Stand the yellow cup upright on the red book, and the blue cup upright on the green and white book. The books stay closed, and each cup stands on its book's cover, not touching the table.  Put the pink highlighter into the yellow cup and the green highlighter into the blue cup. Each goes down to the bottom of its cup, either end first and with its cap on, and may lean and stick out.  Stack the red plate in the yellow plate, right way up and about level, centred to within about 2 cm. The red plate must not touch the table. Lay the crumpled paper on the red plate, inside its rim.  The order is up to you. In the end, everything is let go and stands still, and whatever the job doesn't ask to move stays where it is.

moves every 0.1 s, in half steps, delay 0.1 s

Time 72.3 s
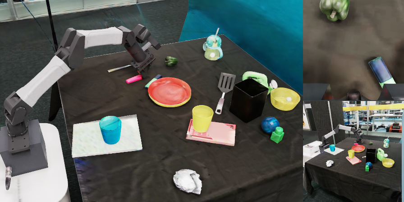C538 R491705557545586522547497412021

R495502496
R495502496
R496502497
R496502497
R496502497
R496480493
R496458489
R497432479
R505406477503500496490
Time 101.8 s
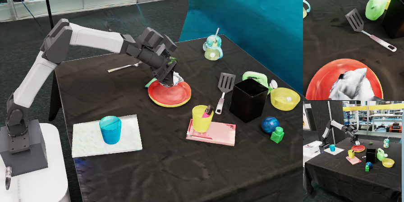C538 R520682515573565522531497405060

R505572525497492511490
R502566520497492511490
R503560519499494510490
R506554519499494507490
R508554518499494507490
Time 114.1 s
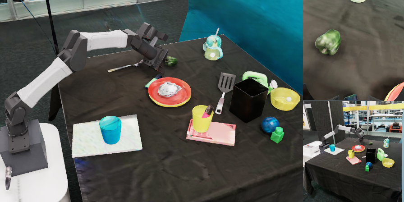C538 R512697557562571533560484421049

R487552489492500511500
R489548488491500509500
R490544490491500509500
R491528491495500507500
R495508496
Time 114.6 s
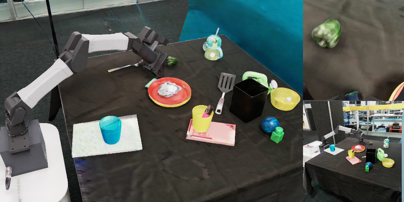C538 R510704555559575531561484422049

hold
hold
R499498498500500500460
R501498497500500500460
R501498497500500500472
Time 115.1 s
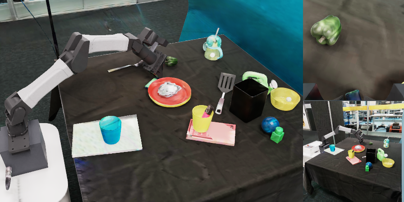C538 R510704555559575531561484422029

R500496500500500500487
R502496499500500500488
R502496499500500500488
R496496502507500505490
R490496508515500510490
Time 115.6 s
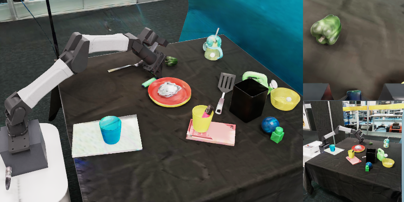C538 R510704555559575530561484422022

R486498512519500514490
R480498518524500519490
R479498516520500516490
R479498516516498512490
R483498511509498509490
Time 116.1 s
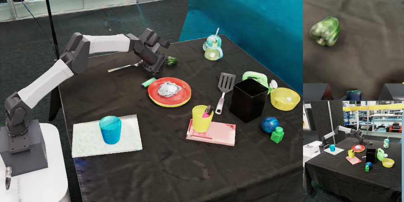C538 R510704555556575535561492421021

R483498511507498508490
R483498511507500508490
R483498511507500508490
R485498510507498508490
R486498508503498505490
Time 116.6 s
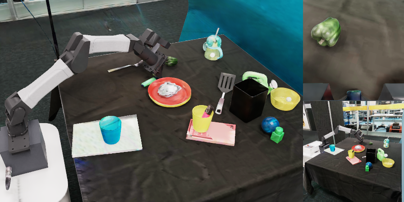C538 R509704556555575537560495420021

R490498503
R493498499
R493498499
R495498498
hold
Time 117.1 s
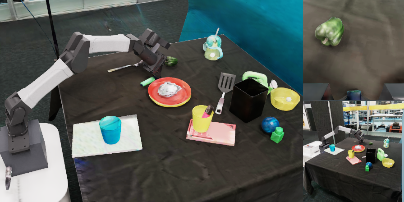C538 R508704557553576538561498421021

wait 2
R503498496
R504498498
R504496498
R504498498
R504496498
R504498498
R504498498
R504498498
R504496498
R502496499
R502496499502500499526
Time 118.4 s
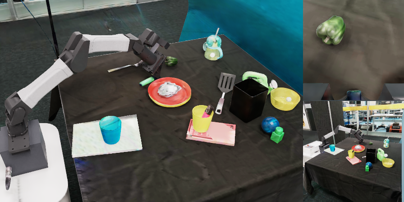C538 R507704557552576538561497421021

R502496499502500499526
R503498501502500499521
R508494502
R508492502
R510492501
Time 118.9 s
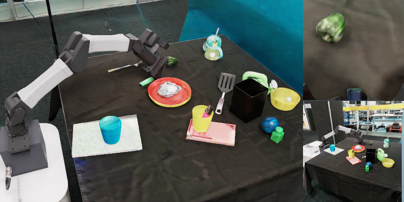C538 R506705556551577537561497421047

R508492502
R493490488504498495500
R478490473505498493500
R465490462505496493500
R468488467507494492500
R489488483509494491500
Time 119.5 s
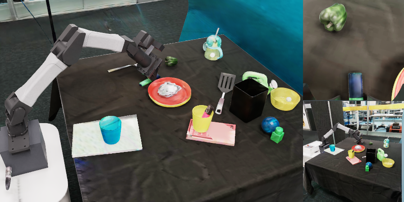C538 R500705552551577538562497422047

R498488488510494490500
R500488491509494491500
R493490488507496492500
R498488492505496493500
R499490494506498494500
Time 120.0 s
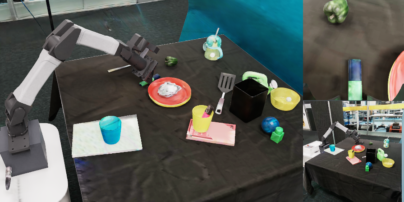C538 R496705547553574541564497423047

R499490494506498494500
R498492492504498495500
R494492489504496495500
R495494491504496495500
R498492492504496495500
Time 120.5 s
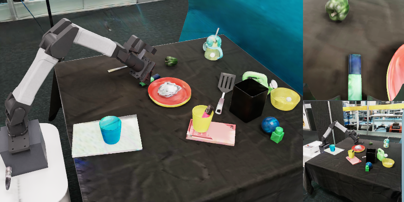C538 R494705546554573543565497424047

R503492496
R505492502
R505494502
R505492502
R505492502
R505492502
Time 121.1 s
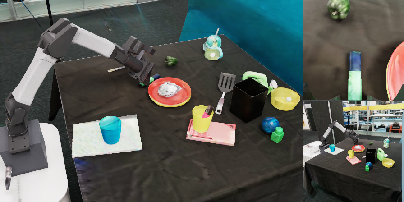C538 R493705545554572544565497424047

R505494502
R505494502
R505494502
R502494504
R501496502
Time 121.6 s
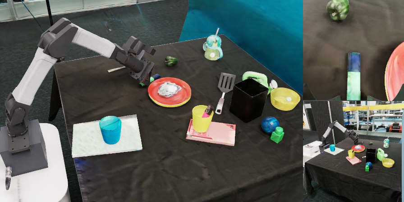C538 R494704545554572544566497425047

R501496502
hold
hold
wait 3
R500500500500500500460
R500500500500502500460
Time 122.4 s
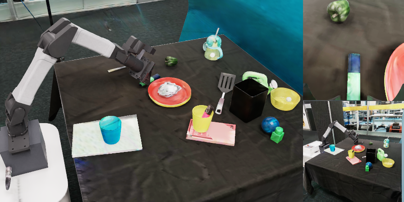C538 R494704545554571545566497425040

R500500500500500500474
R500500500500500500488
R500500500500500500488
R500500500500502500488
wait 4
R499478494
R498454488
R496430480498498501490
R493414472
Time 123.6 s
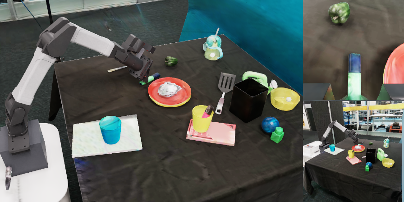C538 R494699545555570545566497425020

R493418454488492502490
R489426442480486504490
R480442431470480507490
R472458420462474510490
R463470413458472512490
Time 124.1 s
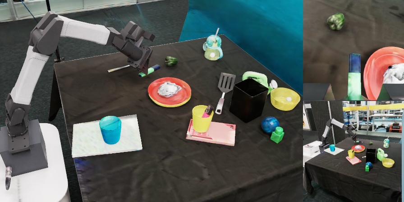C538 R494685535554573541568491427020

R461474409457470513490
R461472409457468513490
R464468410456468511490
R466462409455468509490
R467462406455470509490
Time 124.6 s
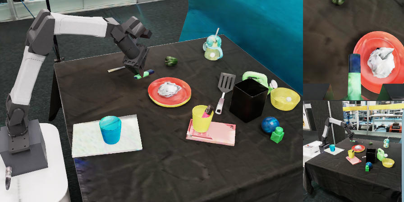C538 R489679519544584531579479443020

R467460404454470507490
R468460401454470507490
R468460401454470507490
R471458402455470509490
R472458404455470509490
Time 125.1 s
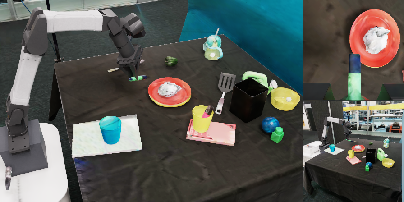C538 R483671500537592514589470465020

R472456404455470509490
R471456402455470509490
R471456402455470509490
R474456403455470509490
R474458403453468510490
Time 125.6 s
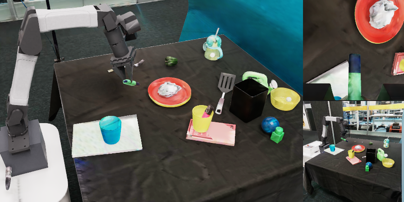C538 R479663483533594497594467488020

R473464401452468513490
R470470400451468515490
R469476398451468518490
R470476400449468519490
R471478402450468521490
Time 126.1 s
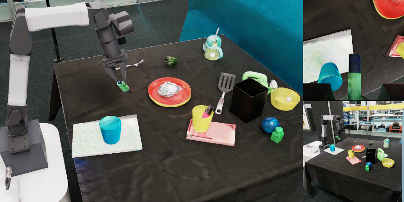C538 R475656467532593480595469509020

R476480406451470523490
R482486430462476519490
R485492440465478519490
R487496448469478519490
R487498448471480518490
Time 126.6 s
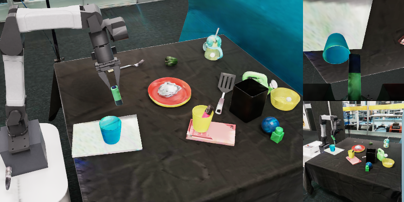C538 R471652451528589463594483530020

R491496450474484514490
R497496465481488511490
R501502477484490509490
R504508482486490508490
R501514481488492507490
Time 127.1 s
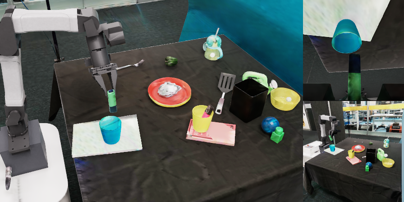C538 R469652445526586456593491537020

R502514478488494507490
R502510478489494504490
R503510480489494504490
R503506485490494503490
R506504490493496504490
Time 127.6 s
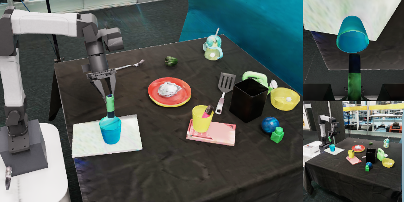C538 R468654442525585453591495540020

R508500493495496503490
R506502494
R504502495
R503502494
R502502495
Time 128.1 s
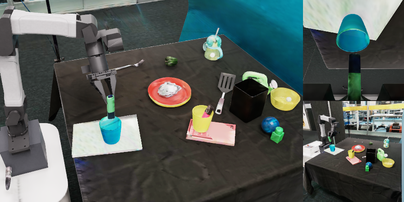C538 R469654442526584452591496542020

R503504496
R502504499
R503504501
R503506501
R503504501
R503504501
R501504502
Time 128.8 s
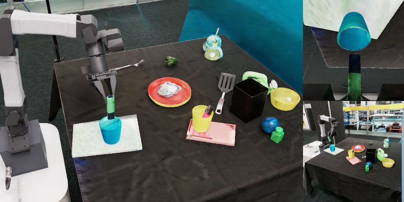C538 R469654441526584451591497542020

hold
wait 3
R501514502
R499528503
R500542504
R498554505
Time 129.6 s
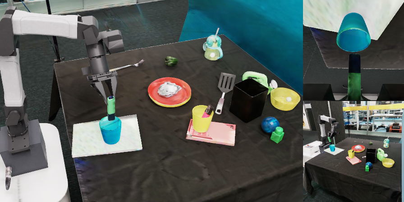C538 R469656441525584451591498542020

R499552507
R500550509
R502550512
R501550513
R501550513
